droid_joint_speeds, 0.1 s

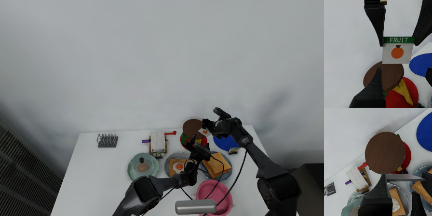R joints 12 98 -87 3 48 43, 446 -195 228, 54 16 -83, -41 -81 -42, 61. L joints -59 128 -82 -42 -51 57, 409 -154 183, 89 -45 -3, -42 -79 -45, 76. Camera -101 59 959, 70 -2 -71, -5 -100 -2

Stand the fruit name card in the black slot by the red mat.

[0.00, 0.00, 0.00, 0.00, 0.00, 0.00, 0.79, -0.04, -0.06, 0.12, -0.01, -0.07, -0.03, 0.24]
